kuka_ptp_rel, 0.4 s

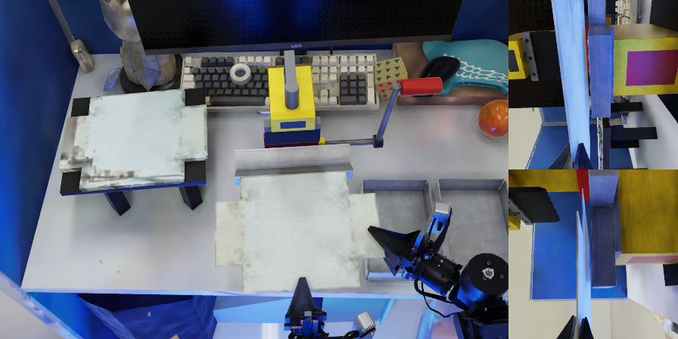R joints 5 104 31 76 -47 91, 393 -143 157, 63 78 0, 0 0 -100, 2. L joints -69 118 49 76 -69 97, 307 -22 157, 100 1 0, 0 0 -100, 2. Camera 3 3 1011, 52 5 -85, -2 -100 -7

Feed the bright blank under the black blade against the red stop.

R: PTP_REL {A1 -0.70, A2 6.07, A3 9.46, A4 -3.33, A5 -0.63, A6 0.08}
R: GRIP(0.0)
L: PTP_REL {A1 5.82, A2 2.43, A3 4.83, A4 -3.71, A5 5.86, A6 -1.37}
L: GRIP(0.0)
